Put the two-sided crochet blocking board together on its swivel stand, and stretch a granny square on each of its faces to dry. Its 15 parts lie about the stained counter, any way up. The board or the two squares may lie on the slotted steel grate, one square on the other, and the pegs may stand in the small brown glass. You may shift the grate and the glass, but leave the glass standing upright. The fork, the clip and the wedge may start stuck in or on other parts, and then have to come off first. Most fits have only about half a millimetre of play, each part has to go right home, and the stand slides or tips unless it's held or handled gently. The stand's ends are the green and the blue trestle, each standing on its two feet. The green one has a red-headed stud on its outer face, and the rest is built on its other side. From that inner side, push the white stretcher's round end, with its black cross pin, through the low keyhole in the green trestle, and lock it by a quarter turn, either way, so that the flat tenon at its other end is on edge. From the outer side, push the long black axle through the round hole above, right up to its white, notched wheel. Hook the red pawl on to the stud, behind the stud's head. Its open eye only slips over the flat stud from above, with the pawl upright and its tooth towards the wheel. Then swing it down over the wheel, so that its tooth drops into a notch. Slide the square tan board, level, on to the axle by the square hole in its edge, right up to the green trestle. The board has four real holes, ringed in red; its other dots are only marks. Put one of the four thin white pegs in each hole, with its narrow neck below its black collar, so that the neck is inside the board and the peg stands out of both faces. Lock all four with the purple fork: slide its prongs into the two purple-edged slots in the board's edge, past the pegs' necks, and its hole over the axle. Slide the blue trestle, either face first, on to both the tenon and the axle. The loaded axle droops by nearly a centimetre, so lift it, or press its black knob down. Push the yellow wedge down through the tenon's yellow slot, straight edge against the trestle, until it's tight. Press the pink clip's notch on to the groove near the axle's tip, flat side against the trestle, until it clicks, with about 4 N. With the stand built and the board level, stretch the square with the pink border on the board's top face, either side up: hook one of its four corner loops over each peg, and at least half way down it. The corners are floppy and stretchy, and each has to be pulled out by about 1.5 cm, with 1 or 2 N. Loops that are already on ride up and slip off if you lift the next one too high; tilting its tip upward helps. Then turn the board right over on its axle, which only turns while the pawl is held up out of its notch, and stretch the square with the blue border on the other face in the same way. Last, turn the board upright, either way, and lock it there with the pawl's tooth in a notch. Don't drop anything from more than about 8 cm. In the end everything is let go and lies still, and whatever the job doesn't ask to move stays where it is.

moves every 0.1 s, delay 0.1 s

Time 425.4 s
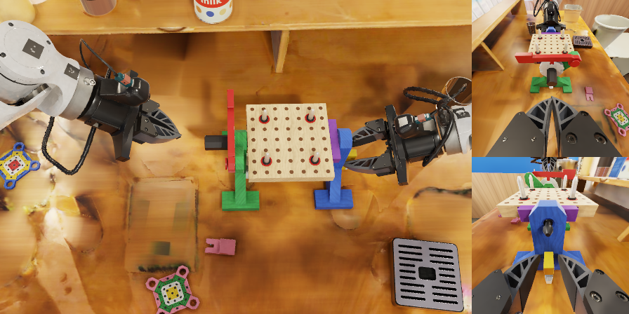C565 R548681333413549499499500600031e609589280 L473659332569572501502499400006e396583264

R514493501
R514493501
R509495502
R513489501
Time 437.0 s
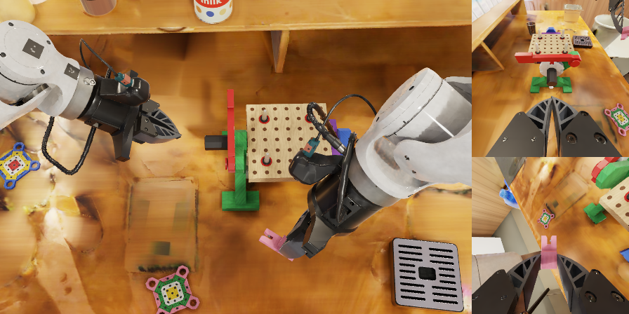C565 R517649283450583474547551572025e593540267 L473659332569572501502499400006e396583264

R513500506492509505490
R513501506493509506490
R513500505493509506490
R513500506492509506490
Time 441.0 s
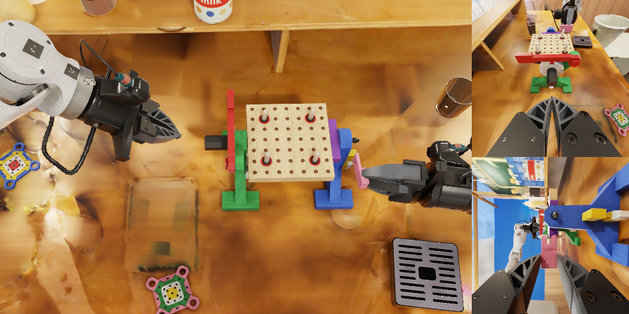C565 R549661314402505518506600501025e621589266 L473659332569572501502499400006e396583264

R501501505500501502490
R501501505500502502490
R501503505500502502490e501509497
R500502505e502509497
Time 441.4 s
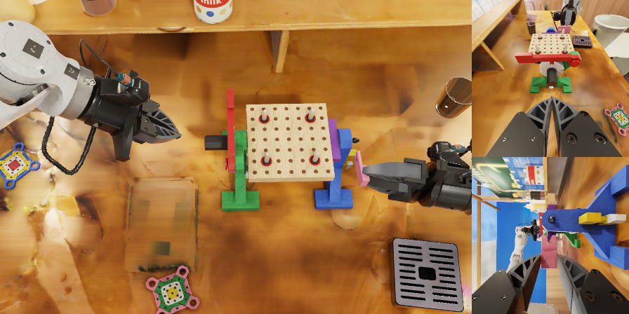C565 R549662315402503520503600501025e620591267 L473659332569572501502499400006e396583264

R501502505500502502490
R501502505
R501502504500502502490
R501501505
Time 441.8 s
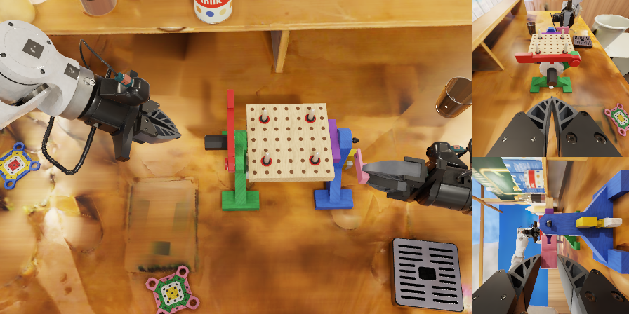C565 R550664317403501522501600500025e620594267 L473659332569572501502499400006e396583264

R500502504
R500500503e502505496
Re503504495
hold
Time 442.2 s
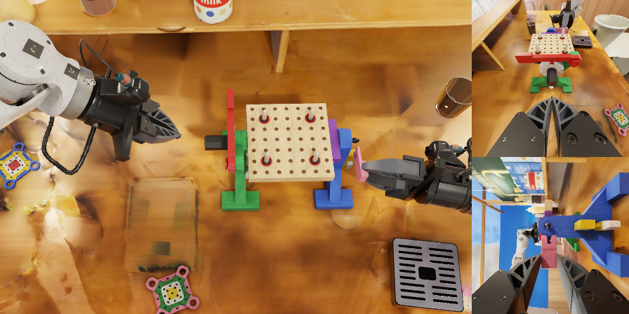C565 R550664318403500523500600500025e620596267 L473659332569572501502499400006e396583264

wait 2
R498499502
R497500503500500501490
R496500504
R497500503
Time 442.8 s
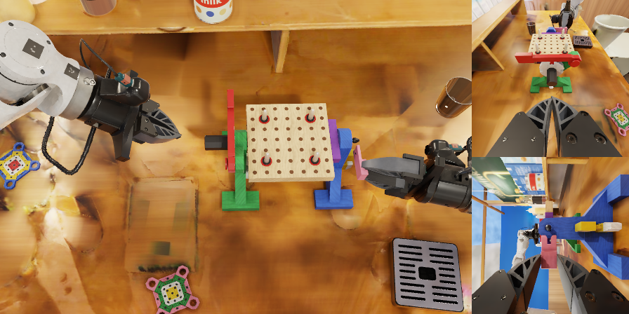C565 R550664319403499523500600500025e620596267 L473659332569572501502499400006e396583264

R497499503e502504497
R497499503499500501490e502505496
R498499503
R498500503
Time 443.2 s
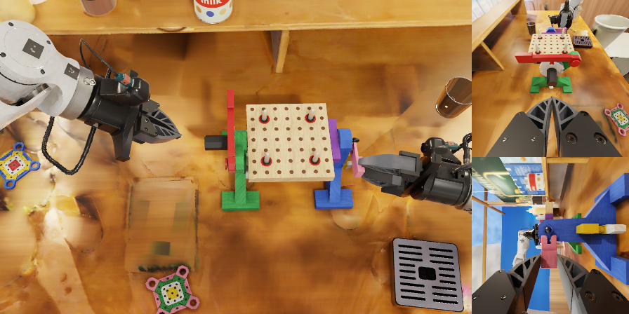C565 R549664320403499523499600500025e620597267 L473659332569572501502499400006e396583264

R498500503
R498500503
R498500503
R499499504
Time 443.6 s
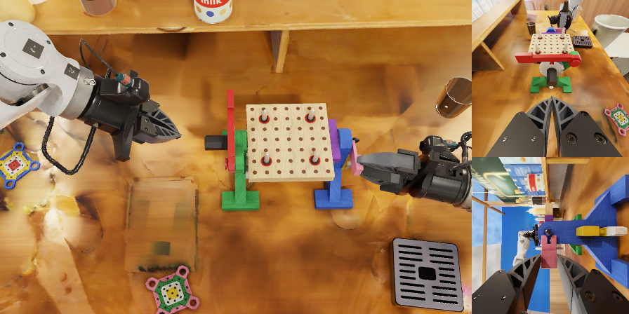C565 R548664321403499523499600500025e620598267 L473659332569572501502499400006e396583264

R499499504e501505497
R499500504e502505496
R500500504
R500499504
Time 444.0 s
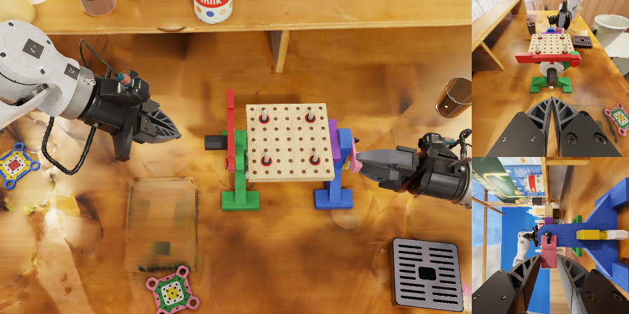C565 R548664322403499523499600499025e620599267 L473659332569572501502499400006e396583264

R499499503
R499500504
R499500504
R499500504
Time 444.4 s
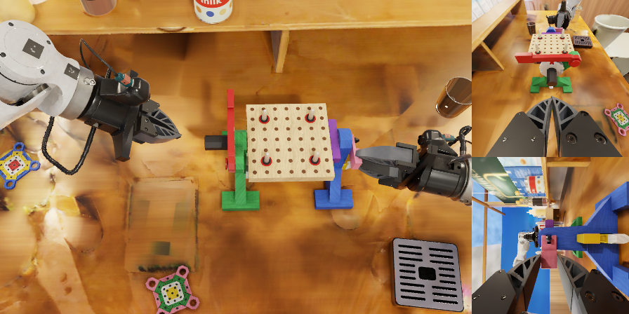C565 R548664323403499523498600500025e619599267 L473659332569572501502499400006e396583264

R499500504
R499500505e501505498
R500500505e501505497
R500500505
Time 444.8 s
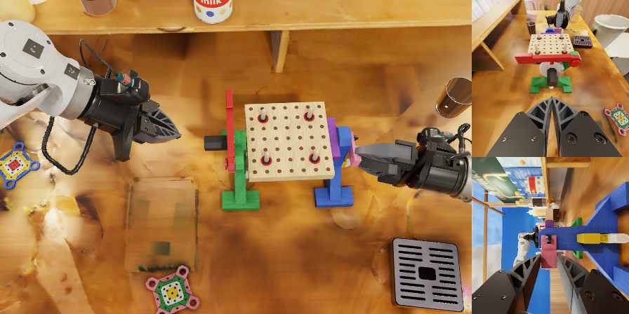C565 R548664325403498523498600499025e619600267 L473659332569572501502499400006e396583264

R500501504
R499500505
R499500505
R500500500
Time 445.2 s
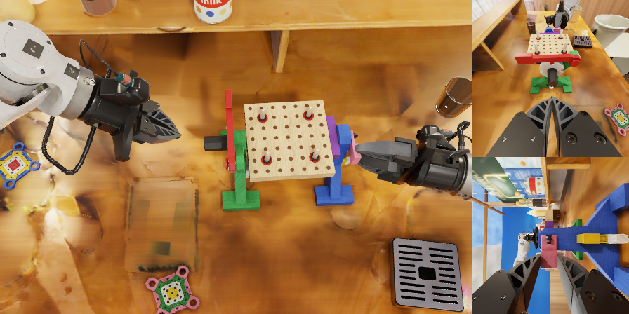C565 R548664326403498523498600499025e619601267 L473659332569572501502499400006e396583264

R500500500
hold
hold
hold
L508478500499500502540
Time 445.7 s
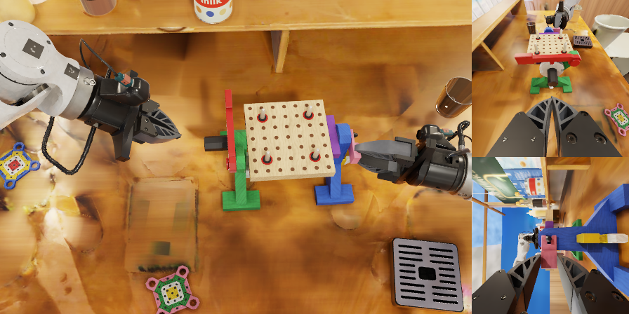C565 R548664326403499523498600500025e619601267 L473659332569572501502499400006e396583264

L515456501499500503540
L522440503502501503537
L521442503502500504518
L522443502502501504507
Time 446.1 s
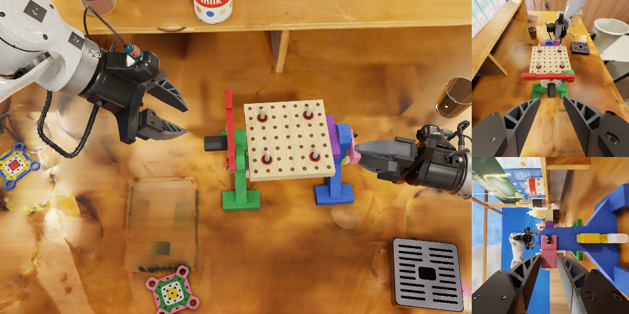C565 R548664326403499523498600500025e619601267 L478643332565576500504497400052e398577265

L522444502502501504500
L529455502501500505500
L536465503501500506500
L539482503501501506500
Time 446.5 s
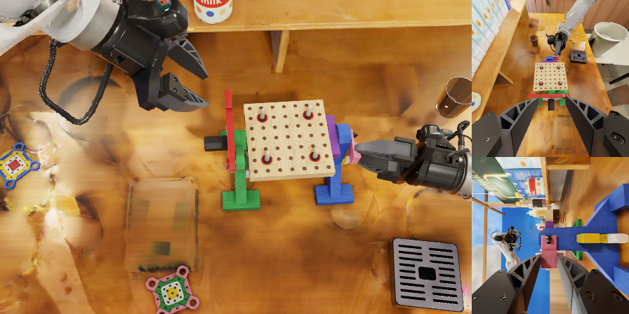C565 R548664326403499523498600500025e619601267 L486625333561579501505497400056e401569267

L539492503501501506500
L538498502500500506500
L524498501501500503500
L523499501501500503500
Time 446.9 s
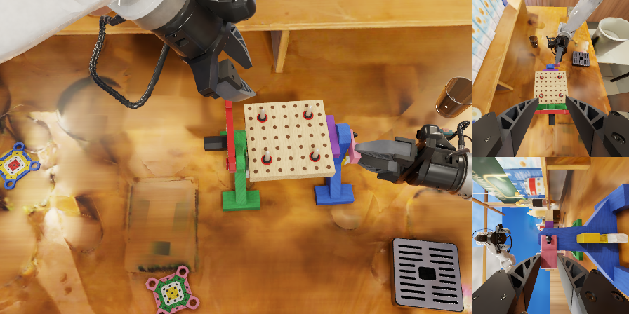C565 R548664326403499523498600500025e619601267 L503620334553585501505498400056e413563276

L530500501500500505500
L539500500500501506500
L525500501500500504500
L524504501500500503500e526487508
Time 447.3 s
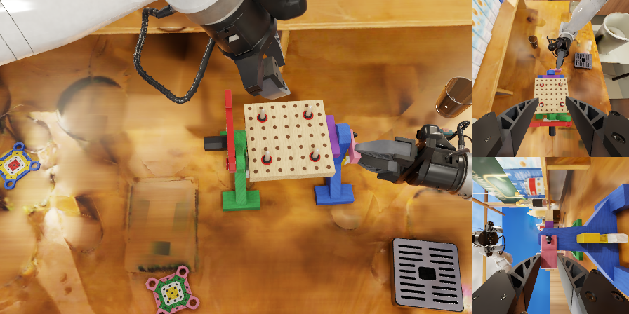C565 R548664326403499523498600500025e619601267 L514620334548588502505499400056e423560282

L530508503500499504500e534486509
L531509501500500506500
L525517501500500505500
L521527502500500504500
